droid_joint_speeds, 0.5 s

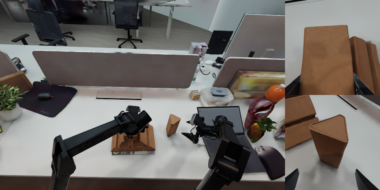R joints -28 105 75 -54 -60 -86, 378 -337 139, 44 74 -51, 86 -50 2, 87. L joints -54 116 110 -61 -36 -44, 364 -12 183, 61 9 -78, 0 -99 -11, 68. Camera -72 -56 878, 69 -2 -72, 1 -100 3

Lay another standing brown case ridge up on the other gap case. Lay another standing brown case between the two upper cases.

[0.02, 0.00, -0.03, 0.06, 0.00, 0.05, 0.00, -0.01, -0.01, -0.15, 0.13, -0.01, -0.04, 0.43]
